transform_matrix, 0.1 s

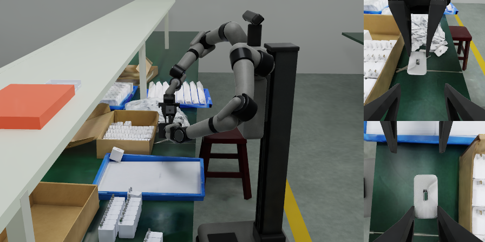R 354 -75 140, 6 50 -86, 100 -9 1, 25. L 353 7 141, -8 -96 -26, -100 8 1, 50. Camera 483 1800 835, -9 -93 -34, -99 10 0
right matrix: 0.076 0.996 0.055 0.354 0.861 -0.093 0.500 -0.075 0.503 0.010 -0.864 0.140; gripper: 0.025
left matrix: -0.014 -0.996 -0.084 0.353 -0.261 0.085 -0.962 0.007 0.965 0.008 -0.262 0.141; gripper: 0.050

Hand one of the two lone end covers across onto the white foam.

right matrix: 0.071 0.997 0.039 0.351 0.861 -0.081 0.502 -0.076 0.503 -0.002 -0.864 0.139; gripper: 0.000
left matrix: -0.019 -0.997 -0.072 0.355 -0.258 0.075 -0.963 0.008 0.966 0.001 -0.259 0.142
